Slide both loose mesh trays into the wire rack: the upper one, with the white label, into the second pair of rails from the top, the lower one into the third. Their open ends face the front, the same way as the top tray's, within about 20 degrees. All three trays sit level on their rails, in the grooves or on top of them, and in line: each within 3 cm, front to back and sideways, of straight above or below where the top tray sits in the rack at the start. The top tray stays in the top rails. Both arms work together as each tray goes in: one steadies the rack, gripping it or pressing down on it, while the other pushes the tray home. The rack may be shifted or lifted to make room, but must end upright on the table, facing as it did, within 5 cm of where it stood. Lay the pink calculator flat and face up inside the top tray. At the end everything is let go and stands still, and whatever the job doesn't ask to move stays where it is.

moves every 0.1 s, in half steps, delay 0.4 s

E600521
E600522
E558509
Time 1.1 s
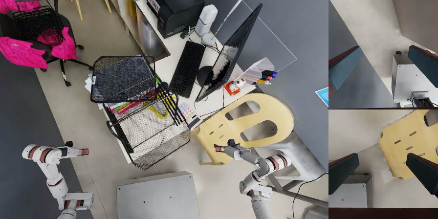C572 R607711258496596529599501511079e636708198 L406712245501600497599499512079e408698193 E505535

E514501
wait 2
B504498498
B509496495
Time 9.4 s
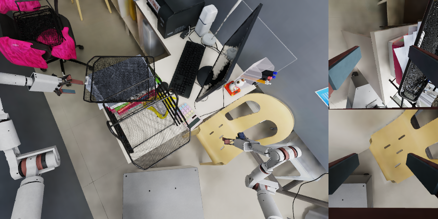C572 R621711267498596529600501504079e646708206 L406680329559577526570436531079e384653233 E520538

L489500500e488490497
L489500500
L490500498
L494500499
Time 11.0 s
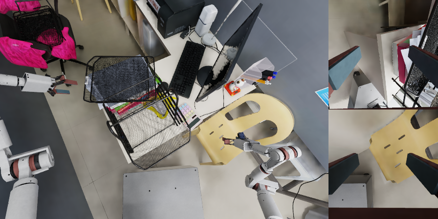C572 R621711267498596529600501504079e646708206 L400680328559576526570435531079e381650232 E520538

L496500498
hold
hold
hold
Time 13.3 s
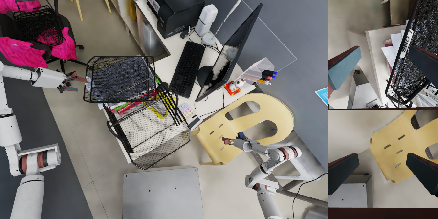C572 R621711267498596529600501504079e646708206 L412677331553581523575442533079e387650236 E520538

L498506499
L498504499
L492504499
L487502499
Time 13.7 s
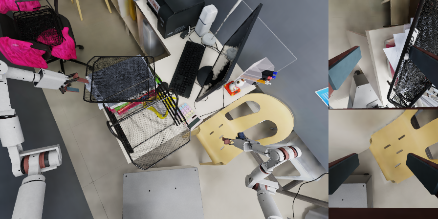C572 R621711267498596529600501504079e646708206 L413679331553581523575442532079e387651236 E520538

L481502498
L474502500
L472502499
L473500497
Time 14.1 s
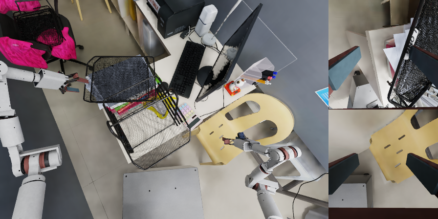C572 R621711267498596529600501504079e646708206 L413679331554581523575441531080e387651236 E520538

L483500499
L485502500
L483502499
L483502499
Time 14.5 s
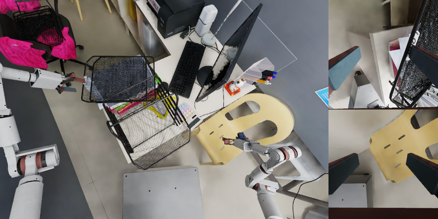C572 R621711267498596529600501504079e646708206 L408679331554581524574441532080e385650235 E520538

L483502499
L483502499
L486500498
L487500499
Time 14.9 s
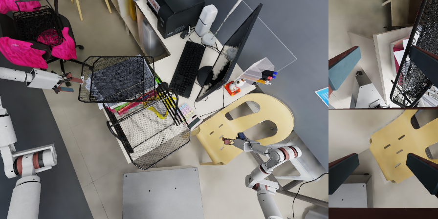C572 R621711267498596529600501504079e646708205 L405679331554581524574441531080e384648235 E520538

L487502499
L489502500
L489502500
L490502498
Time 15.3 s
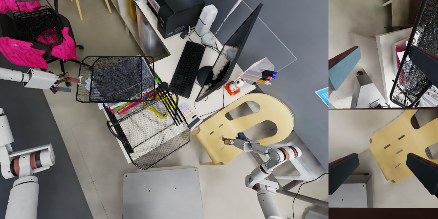C572 R621711267498596529600501504079e646708205 L402679331554581524575441531080e383647235 E520538

L492500499
L492500499
L494502499
L494502499
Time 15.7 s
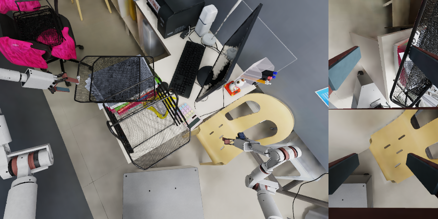C572 R621711267498596529600501504079e646708205 L400679331554581524574441531080e382646235 E520538

L494500499
L494500499
L494502499
L494502499
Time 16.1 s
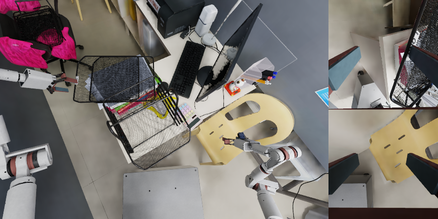C572 R621711267498596529600501504079e646708205 L399679330554581524574441531080e382645235 E520538

L494502499
L494500499
L494500499
L494500499
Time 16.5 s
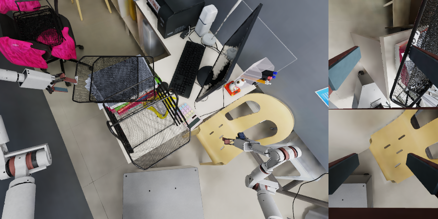C572 R621711267498596529600501504079e646708205 L398679330554581524574441531080e382644235 E520538

L494500499
L496502500
hold
hold
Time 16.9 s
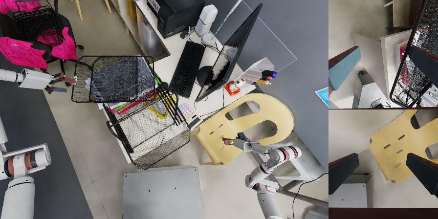C572 R621711267498596529600501504079e646708205 L397679330554581524575441531080e381644235 E520538

hold
hold
L506490501505500489493
L514480502510500476493
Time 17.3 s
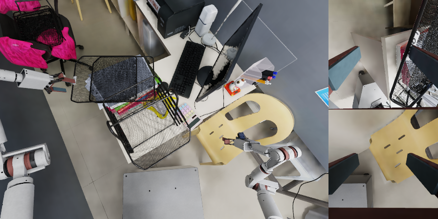C572 R621711267498596529600501504079e646708205 L396679330554581523575441532080e381644234 E520538

L515482500513500471490
L515484500511500470494
L513486501511500470491
L514488502513500471494
L513492499513500471491
L513492499513500471494
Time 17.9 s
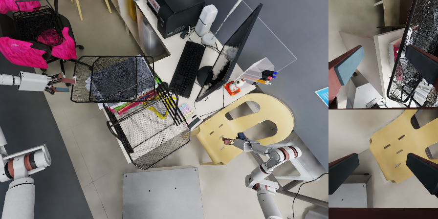C572 R621711267498596529600501504079e646708205 L399677330566570528564428528071e380648232 E520538

L511494500511500474491
L509494500507500479494
L509494500506500481500
L506498501505500489500
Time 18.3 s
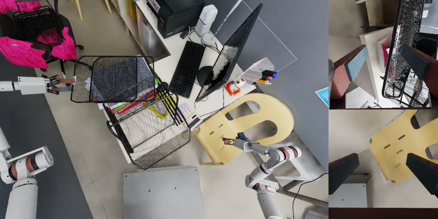C572 R621711267498596529600501504079e646708206 L402674330581548534544412519059e380654230 E520538

L504500500505500489494
L506496501506502485494
L506496501506500485500
L504498500506500487500e497512492
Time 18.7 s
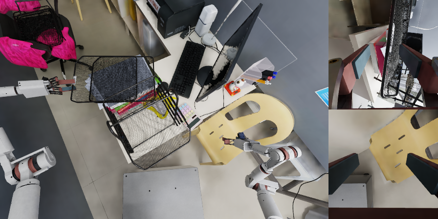C572 R621711267498596529600501504079e646708206 L404673330586536536533407515053e380657229 E520538

L503496499504500491500
L503500499503500493495
L504498500505500489495
L504498500506500487500
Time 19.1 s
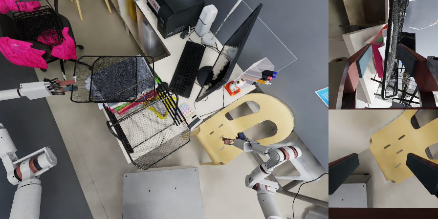C572 R621711267498596529600501504079e646708206 L405671330590524537522403509047e381658228 E520538

L504498500506500487500
L504498500505500489500
L504498500505500489494
L504496500506500487494
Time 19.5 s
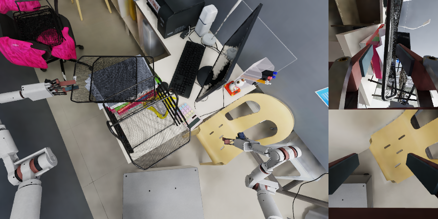C572 R621711267498596529600501504079e646708206 L406672330591518538516402507043e381659228 E520538

L504496500506500487500
L506496501506500487500
L504498500505500489500
hold
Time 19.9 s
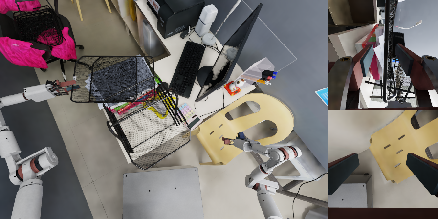C572 R621711267498596529600501504079e646708206 L406671330592508539507400503037e381660228 E520538

hold
hold
hold
L500496500500500500492
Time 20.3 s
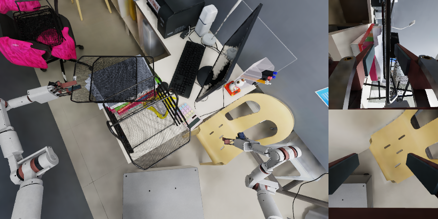C572 R621711267498596529600501504079e646708206 L407672330592501539500400501037e382660228 E520538

L500492500500500500492
L500494500500500500466
L500498500500500500471
L500500500500500500483
hold
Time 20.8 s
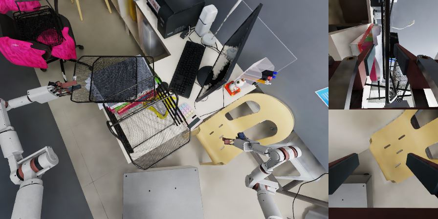C572 R621711267498596529600501504079e646708206 L407670330592501539500400500030e382660228 E520538

hold
hold
L497488501
L496478500
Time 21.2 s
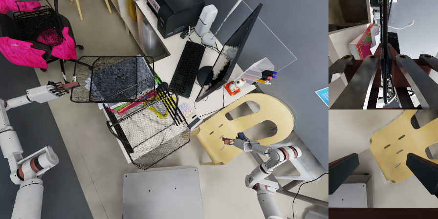C572 R621711267498596529600501504079e646708206 L407670330592501539500400501004e382660228 E520538

L494476499
L494474499
L494474499
L494472499
L493472501
L492474503500498500497
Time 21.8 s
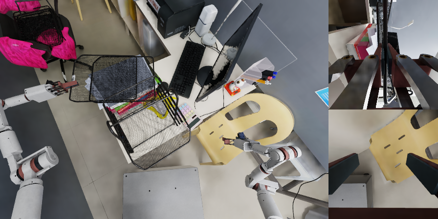C572 R621711267498596529600501504079e646708206 L407667330592501538501400500004e382660228 E520538

L488480508498490499497
L483488510498484499497
L481494509500484500497
L491498505500492500497
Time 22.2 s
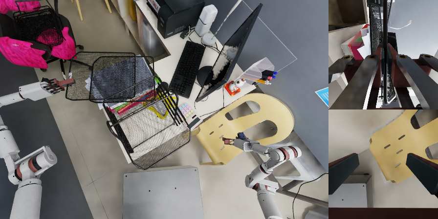C572 R621711267498596529600501504079e646708206 L406662330592501539501400500004e382660228 E520538

L490492509501488498497
L483488514500480500497
L483488514500480500497
L485486513498480499497
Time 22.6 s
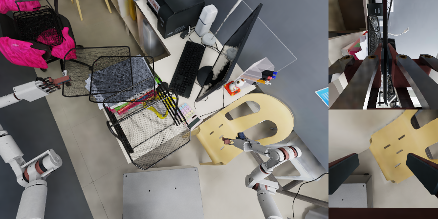C572 R621711267498596529600501504079e646708206 L402659332588501547501400501004e384668225 E520538

L485480513500480500497
L488480512500482500497
L492484509501486498497
L497492503
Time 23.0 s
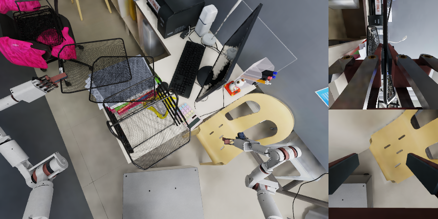C572 R621711267498596529600501504079e646708206 L398656336580502560501400501004e387675222 E520538

Le492502492
Le489500495
hold
hold
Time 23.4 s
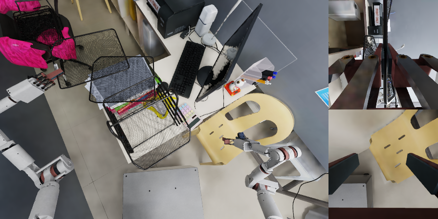C572 R621711267498596529600501504079e646708206 L396653338574501568501400500004e390680220 E520538

hold
L498500504497498501497e501498503
L494500513499492502497e511504505
L485498524500484504497e525510507
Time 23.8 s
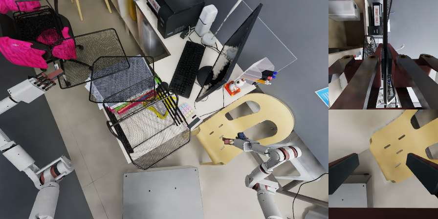C572 R621711267498596529600501504079e646708206 L397653338574501568501400500004e390681219 E520538

L473498532498476504497e539514511
L459494534498466504497e552518512
L444488532500460504497e562522512
L427484523503454503497e569520513
L408482510504448502497e574520511
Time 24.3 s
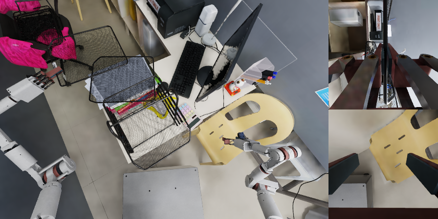C572 R621711267498596529600501504079e646708206 L392654342565504576504400502004e395682220 E520538

L397480492503446499497e575518509
L388482473503446497497e576514507
L386484452504446495497e575512504
L392486437504448495497e569510502
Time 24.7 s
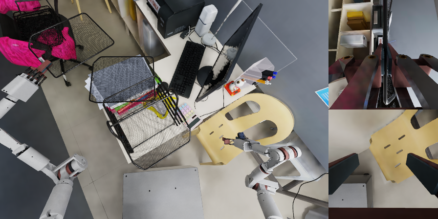C572 R621711267498596529600501504079e646708206 L376651348535505594506400503004e408686222 E520538

L403492432503454497497e561508500
L424498434502462496497e550504500
L443500445502472496497e538502499
L468500464501484498497e522502499
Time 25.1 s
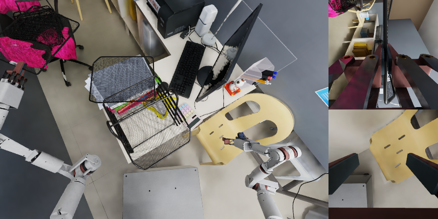C572 R621711267498596529600501504079e646708206 L351647339495502600502400503004e422689224 E520538

L489500486e509500500
hold
hold
hold
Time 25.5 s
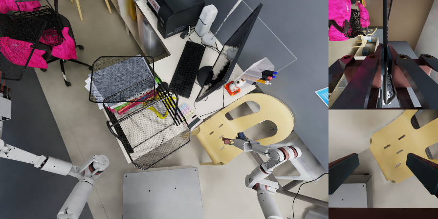C572 R621711267498596529600501504079e646708206 L338648327474502597500400502004e430690223 E520538

hold
B499495500
B497490500
B495486500
B494483501
B493482501
B492482501
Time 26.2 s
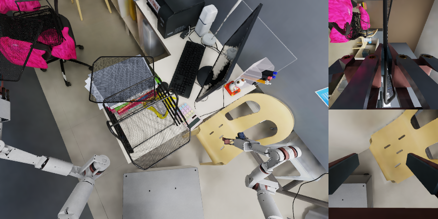C572 R622711267498596529600501504079e647708205 L338648326473502596500400502005e432690223 E520538

B492481501
B492481501
B492481501
B492482501
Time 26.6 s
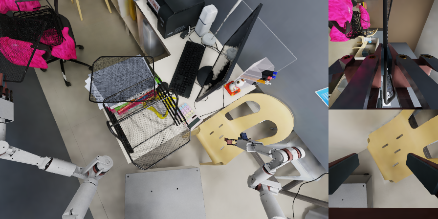C572 R626711266498596529600501504079e651708204 L342648325473502596500400502005e436690222 E520538

B492482501
B492482501
B492482501
B492482501
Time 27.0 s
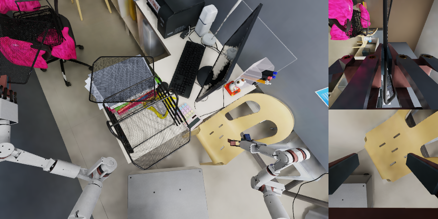C572 R631711265498596529600501504079e655708203 L347648323473502596500400502005e441690221 E520538

B492482501
B492482501
B492482501
B492482501
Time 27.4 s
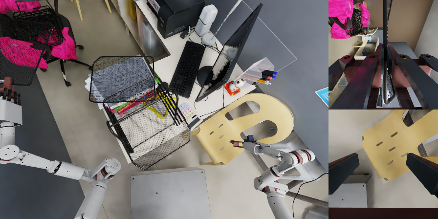C572 R635711263498596529600501505079e660708202 L351648321472502596500400502005e445690219 E520538

B492481501
B492481501
B492481501
B492482502
